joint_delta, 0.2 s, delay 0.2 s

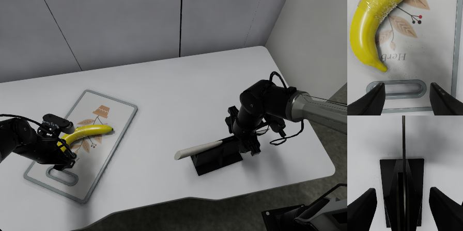R joints 21 91 -51 -5 56 105, 241 -215 99, 1 -8 -100, -99 -15 1, 59. L joints 5 91 -48 -5 47 42, 274 302 87, 6 -10 -99, -54 -84 5, 53. Camera 14 22 700, 49 -9 -87, -17 -98 0

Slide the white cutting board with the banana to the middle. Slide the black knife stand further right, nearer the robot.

R504508497499498501501 L507433578544482272499
